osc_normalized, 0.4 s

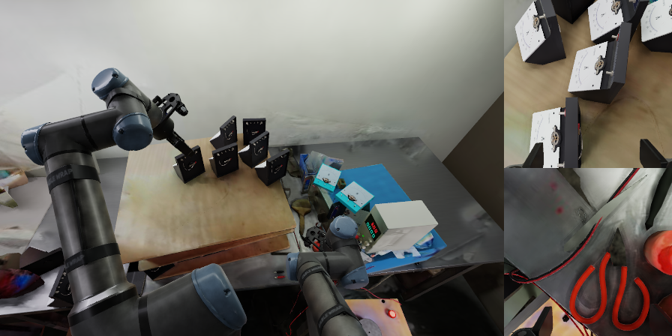R 456 -311 49, -1 0 -100, 69 -73 -1, 87. L 745 165 466, 26 -34 -90, -82 -58 -2, 88. Camera 144 5 1002, 67 -7 -74, -11 -99 0

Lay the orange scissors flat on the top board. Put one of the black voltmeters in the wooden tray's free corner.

[0.095, 0.004, -0.150, 0.000, 0.000, 0.000, -0.99, 0.106, 0.022, -0.172, 0.000, 0.000, 0.000, -1.00]
